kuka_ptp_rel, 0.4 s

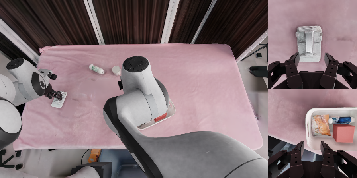R joints 13 -16 21 -146 13 125 -43, 328 -8 218, -12 2 -99, 39 -92 -7, 38. L joints 14 18 13 -133 -1 146 -7, 443 488 65, -9 2 -100, -19 -98 0, 56. Camera 154 -23 866, 40 4 -92, 1 -100 -3

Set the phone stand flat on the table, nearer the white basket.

R: PTP_REL {A1 0.00, A2 -0.45, A3 0.03, A4 -0.26, A5 0.02, A6 0.00, A7 0.09}
R: GRIP(38.4)
L: PTP_REL {A1 -0.64, A2 -0.01, A3 0.56, A4 -0.05, A5 -0.35, A6 0.06, A7 0.20}
L: GRIP(56.4)
